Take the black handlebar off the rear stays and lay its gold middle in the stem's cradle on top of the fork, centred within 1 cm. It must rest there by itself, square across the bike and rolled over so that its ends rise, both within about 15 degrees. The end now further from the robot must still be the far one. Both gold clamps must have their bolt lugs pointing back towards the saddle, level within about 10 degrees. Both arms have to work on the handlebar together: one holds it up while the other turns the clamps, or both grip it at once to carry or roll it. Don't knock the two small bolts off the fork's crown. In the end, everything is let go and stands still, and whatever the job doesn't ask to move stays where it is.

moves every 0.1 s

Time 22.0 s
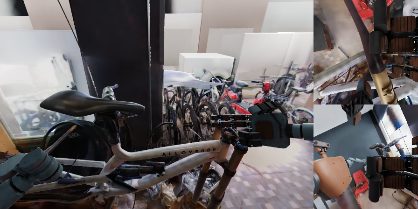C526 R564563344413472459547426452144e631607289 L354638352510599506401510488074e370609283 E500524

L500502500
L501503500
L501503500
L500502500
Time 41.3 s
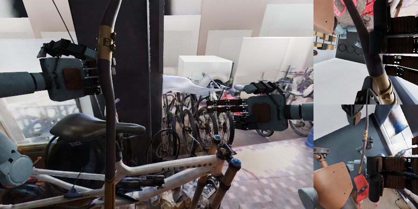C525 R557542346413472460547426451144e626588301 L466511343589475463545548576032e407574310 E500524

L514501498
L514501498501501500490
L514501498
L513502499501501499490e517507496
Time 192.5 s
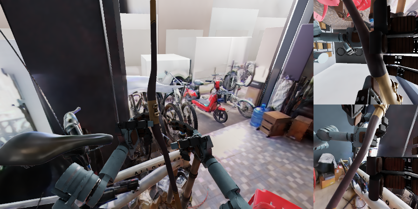C525 R512591359401509487509462408144e587631268 L494571364595476482525530592032e417608266 E485525

R498500500
R498500500
R498500500
R498500500
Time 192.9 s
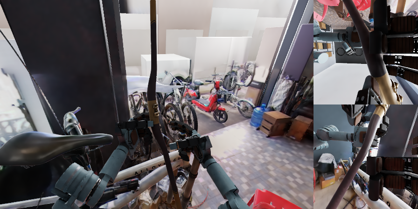C525 R511591359401509487509462408144e586631268 L494571364595476482525530592032e417608266 E485525

R498500501
R498500501
R498500500
hold
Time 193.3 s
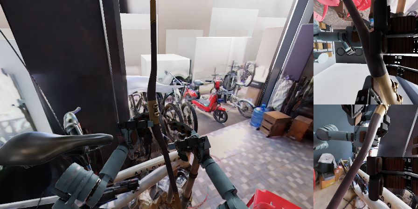C525 R510591359401509487509462408144e585631269 L494571364595476482525530592032e417608266 E485525

R499500500
R498500500
R498500500
hold
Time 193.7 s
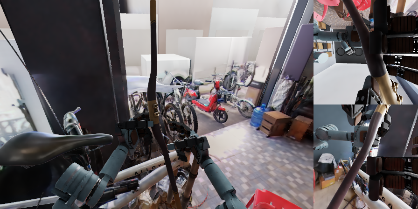C525 R509591359401509487509462408144e585631268 L494571364595476482525530592032e417608266 E485525

hold
hold
hold
R496500500501502500460
R492500499501502499460
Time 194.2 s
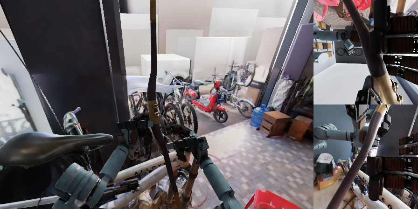C525 R508591359401509489507463407104e584631268 L494571364595476482525530592032e417608266 E485525

R491501498500501499460
R493500498500501500464
R494500498
R494500499500501500500
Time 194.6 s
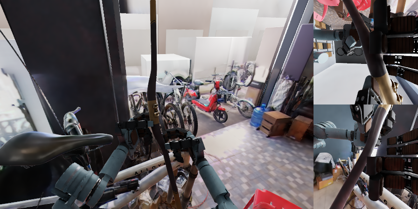C525 R505591358401510490505463407062e581631268 L494571364595476482525530592032e417608266 E485525

R496500500
R496499499
R496499499
R496500500
